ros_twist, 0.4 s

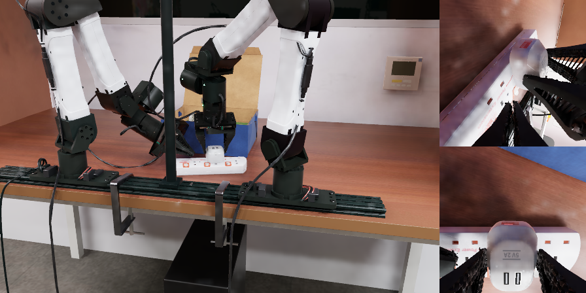R 171 -54 56, 22 4 -97, 29 -96 3, 46. L 148 9 49, -4 -89 -46, -5 -46 89, 0. Camera -749 -257 367, 93 19 -31, 20 -98 1

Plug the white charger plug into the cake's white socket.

right_twist: {linear: {x: 0.000, y: 0.000, z: 0.000}, angular: {x: 0.01, y: 0.00, z: 0.00}}
right_gripper: {position: 0.000}
left_twist: {linear: {x: 0.000, y: -0.016, z: -0.021}, angular: {x: 0.00, y: 0.01, z: 0.00}}
left_gripper: {position: 0.000}
